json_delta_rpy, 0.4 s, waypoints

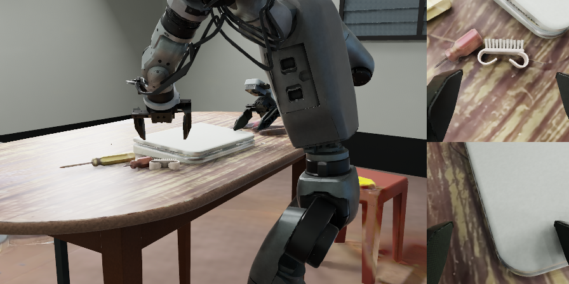R 154 -113 48, 26 82 -51, 91 -39 -16, 82. L 194 188 78, 29 -50 -82, -85 -52 1, 74. Camera -323 907 253, 48 -85 -21, -87 -49 0

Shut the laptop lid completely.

{"right": {"position": {"x": -0.4, "y": -8.4, "z": 17.2}, "rotation": {"roll": -0.9, "pitch": 1.7, "yaw": -0.4}}, "left": {"position": {"x": 3.2, "y": -4.3, "z": -14.7}, "rotation": {"roll": 0.0, "pitch": 0.1, "yaw": 0.0}, "grip": 0.92}}
